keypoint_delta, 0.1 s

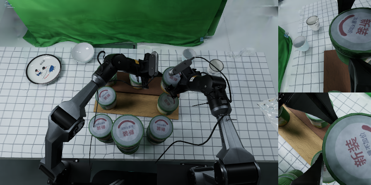R 170 723 339, -32 85 42, 79 0 61, 93. L 98 717 372, 78 62 9, -8 25 -97, 0. Camera 938, 2 93 38, 100 -2 0

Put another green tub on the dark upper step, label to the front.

R513499543517495501430493476 L521493499493505529490501528
